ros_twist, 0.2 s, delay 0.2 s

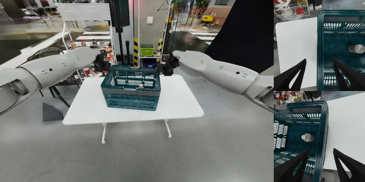R 781 -129 289, 48 19 -86, 1 -98 -21, 64. L 826 305 292, 47 -5 -88, -9 -100 1, 68. Base. Camera 157 58 715, 72 0 -70, 0 -100 0

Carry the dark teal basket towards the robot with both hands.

right_twist: {linear: {x: 0.035, y: -0.018, z: -0.076}, angular: {x: 0.00, y: -0.02, z: -0.03}}
right_gripper: {position: 0.065}
left_twist: {linear: {x: 0.020, y: -0.010, z: -0.093}, angular: {x: -0.01, y: 0.02, z: -0.04}}
left_gripper: {position: 0.067}
cmd_vel: {linear: {x: 0.000, y: 0.000}, angular: {z: 0.00}}
